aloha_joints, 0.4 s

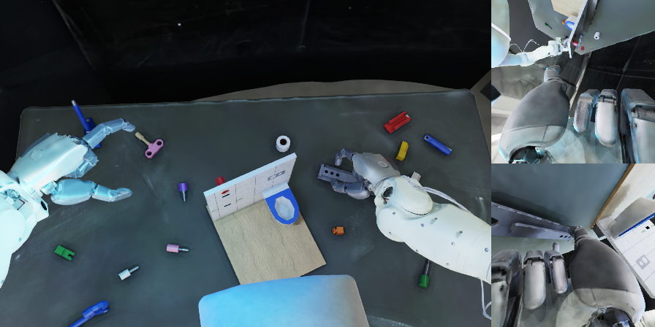R joints 67 -54 -9 88 -79 -19 -20, 490 -192 30, 17 47 -86, -93 36 2, 38, tips -44 -73 200, -41 -119 199, -20 -77 98, -1 -80 91, 17 -86 81. L joints 87 -88 5 106 -75 10 20, 437 245 334, 10 -72 -69, 97 -8 23, 95, tips -62 47 198, -65 158 196, -20 75 101, 1 78 94, 18 84 83. Camera 176 51 1037, 33 -2 -94, -6 -100 0
[1.525, -1.540, 0.087, 1.847, -1.302, 0.167, 0.358, 1.00, -0.062, 0.047, 0.198, -0.065, 0.158, 0.196, -0.020, 0.075, 0.101, 0.001, 0.078, 0.094, 0.018, 0.084, 0.083, 1.164, -0.942, -0.151, 1.534, -1.372, -0.324, -0.353, 0.40, -0.044, -0.073, 0.200, -0.041, -0.119, 0.199, -0.020, -0.077, 0.098, -0.001, -0.080, 0.091, 0.017, -0.086, 0.081]

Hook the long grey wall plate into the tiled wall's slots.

[1.525, -1.540, 0.087, 1.847, -1.302, 0.167, 0.358, 1.00, -0.062, 0.047, 0.198, -0.065, 0.158, 0.196, -0.020, 0.075, 0.101, 0.000, 0.078, 0.094, 0.018, 0.084, 0.083, 1.156, -0.925, -0.153, 1.517, -1.373, -0.331, -0.352, 0.27, -0.042, -0.077, 0.198, -0.040, -0.114, 0.198, -0.020, -0.077, 0.098, -0.001, -0.080, 0.091, 0.017, -0.086, 0.081]
